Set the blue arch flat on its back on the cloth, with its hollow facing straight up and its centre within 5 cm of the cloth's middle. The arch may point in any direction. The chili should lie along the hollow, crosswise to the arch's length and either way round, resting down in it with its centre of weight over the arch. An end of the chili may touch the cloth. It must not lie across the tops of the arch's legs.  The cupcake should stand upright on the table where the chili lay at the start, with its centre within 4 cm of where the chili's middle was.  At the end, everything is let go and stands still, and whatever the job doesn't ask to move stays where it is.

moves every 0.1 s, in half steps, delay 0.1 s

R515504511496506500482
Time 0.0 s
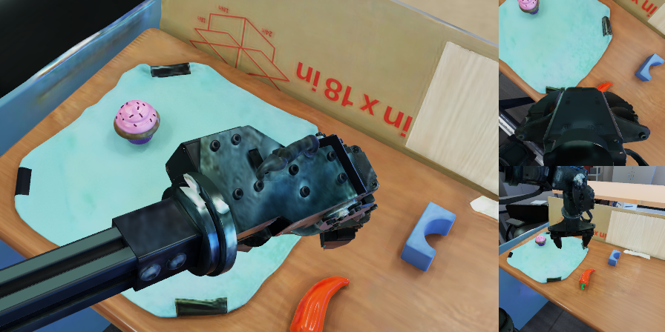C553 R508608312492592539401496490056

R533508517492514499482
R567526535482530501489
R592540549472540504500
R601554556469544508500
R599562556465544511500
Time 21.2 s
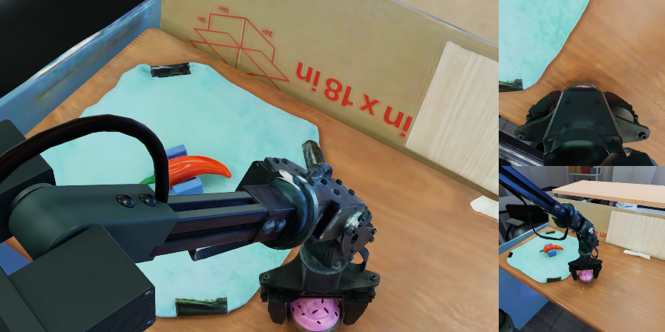C553 R516640310498600500400498499056

R502460506
R502444504502496496500
R502434502502494496500
R502436504502496496500
R502446504
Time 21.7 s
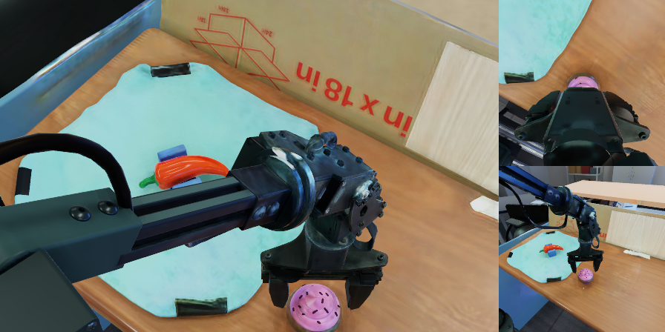C553 R516630310497600500400497499056

R502468502
R500484502
R500492502
R500494500
R500494500
R500494502
R500496502
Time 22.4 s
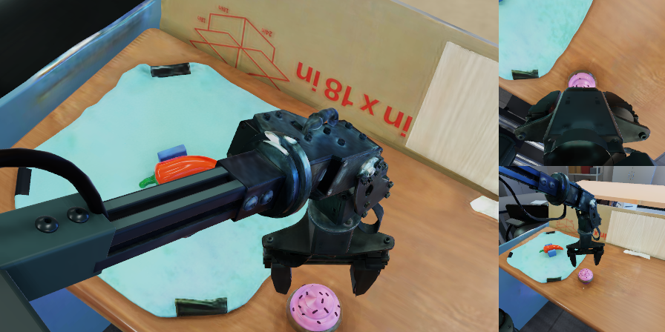C553 R516625310498600500400498499056

hold
hold
hold
hold
hold
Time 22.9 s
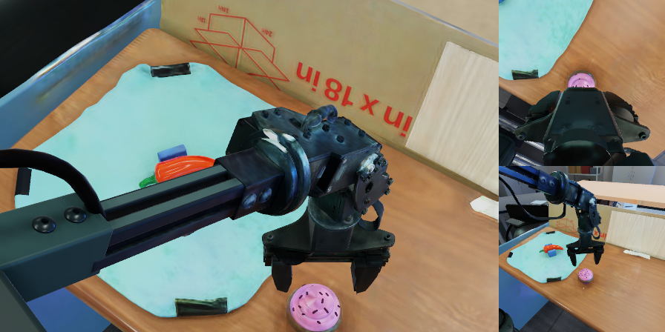C553 R516624311498600500400498498056

hold
hold
hold
hold
hold
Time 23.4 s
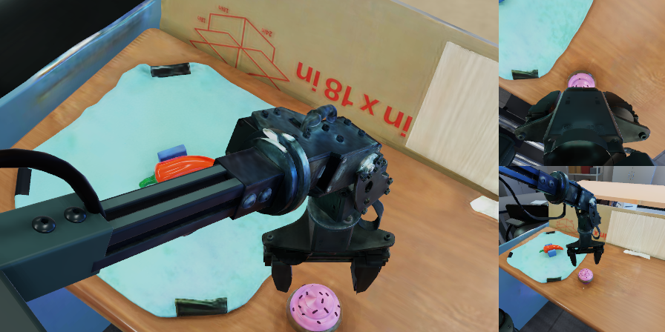C553 R516624311498600500400498498056

hold
hold
hold
hold
hold
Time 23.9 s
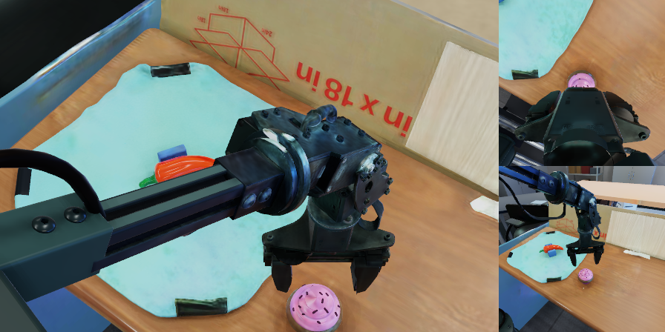C553 R516624311498600500400498498056

done
